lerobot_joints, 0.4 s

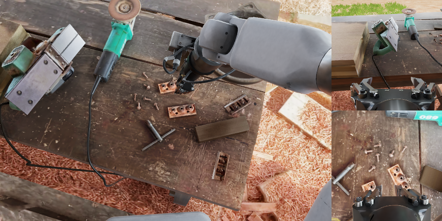R joints -109 -68 57 93 91 -23 -34, 523 -90 69, 11 27 -95, 96 -27 4, 27. L joints 136 -50 -110 -123 -55 31 49, 300 442 145, 75 -31 -59, -40 -92 -1, 88. Camera 112 -33 861, 40 -2 -92, -6 -100 0
{"right_j1.pos": -109.4, "right_j2.pos": -67.9, "right_j3.pos": 57.2, "right_j4.pos": 92.8, "right_j5.pos": 91.2, "right_j6.pos": -23.5, "right_j7.pos": -33.9, "right_grip.pos": 31, "left_j1.pos": 135.9, "left_j2.pos": -49.8, "left_j3.pos": -110.0, "left_j4.pos": -123.0, "left_j5.pos": -54.6, "left_j6.pos": 31.3, "left_j7.pos": 48.6, "left_grip.pos": 100}

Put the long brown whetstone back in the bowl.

{"right_j1.pos": -96.0, "right_j2.pos": -75.3, "right_j3.pos": 42.5, "right_j4.pos": 109.3, "right_j5.pos": 70.9, "right_j6.pos": -13.9, "right_j7.pos": -39.6, "right_grip.pos": 32, "left_j1.pos": 135.9, "left_j2.pos": -49.8, "left_j3.pos": -110.0, "left_j4.pos": -123.0, "left_j5.pos": -54.6, "left_j6.pos": 31.3, "left_j7.pos": 48.6, "left_grip.pos": 100}
